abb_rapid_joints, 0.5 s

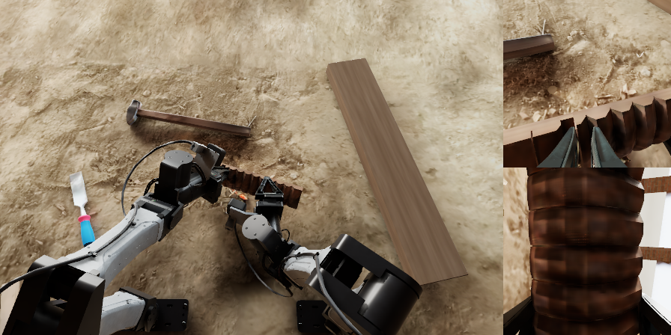R joints 49 95 17 49 43 -64, 298 -57 74, 94 4 -35, 35 -7 93, 72. L joints -20 83 35 8 19 1, 337 54 105, 59 -55 -60, -56 -81 19, 14. Camera 27 -22 853, 40 0 -92, 1 -100 0
T_ROB_R: MoveAbsJ [49.5,94.6,17.0,49.0,43.2,-64.3], vmax, fine, tool0;
T_ROB_R: g_MoveTo 71.8;
T_ROB_L: MoveAbsJ [-19.6,82.6,35.0,8.4,18.7,0.9], vmax, fine, tool0;
T_ROB_L: g_MoveTo 13.7;

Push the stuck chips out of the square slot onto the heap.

T_ROB_R: MoveAbsJ [49.6,94.6,17.2,49.1,44.3,-63.3], vmax, fine, tool0;
T_ROB_R: g_MoveTo 54.7;
T_ROB_L: MoveAbsJ [-19.6,82.8,20.6,35.3,18.6,1.3], vmax, fine, tool0;
T_ROB_L: g_MoveTo 13.1;
